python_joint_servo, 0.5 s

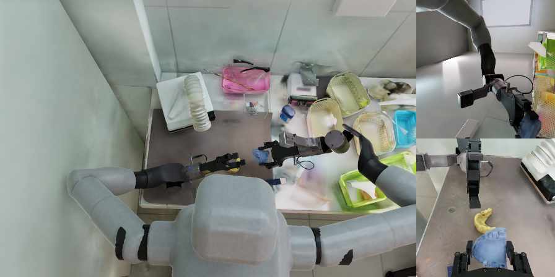R joints 89 75 -117 -109 52 -7 47, 311 -135 115, -2 83 -56, 100 4 2, 53. L joints -51 45 109 -97 43 -9 61, 283 -40 161, 17 -91 39, -1 -39 -92, 70. Camera -31 46 1202, 35 1 -94, 2 -100 -1
right.servo_j([1.545, 1.312, -2.041, -1.895, 0.903, -0.120, 0.827])
right.gripper.move(0.053)
left.servo_j([-0.884, 0.785, 1.910, -1.696, 0.757, -0.161, 1.065])
left.gripper.move(0.070)

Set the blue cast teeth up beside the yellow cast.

right.servo_j([1.538, 1.004, -1.975, -1.894, 0.737, 0.345, 0.811])
right.gripper.move(0.012)
left.servo_j([-0.884, 0.787, 1.908, -1.699, 0.757, -0.163, 1.065])
